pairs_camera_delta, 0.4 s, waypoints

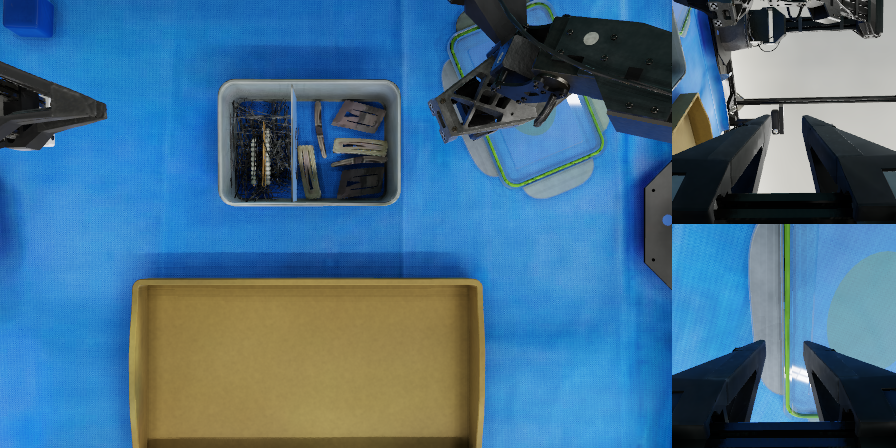R 168 -130 654, -4 -1 100, 92 -39 3, 19. L -199 -94 468, 100 -2 2, 2 0 -100, 18. Camera 699, 2 0 -100

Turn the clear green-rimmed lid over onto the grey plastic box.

R: position x=-2 y=+0 z=+31 rotation rx=+0.0 ry=+0.3 rz=+0.0 grip=+1 | L: position x=+0 y=+0 z=+0 grip=+1
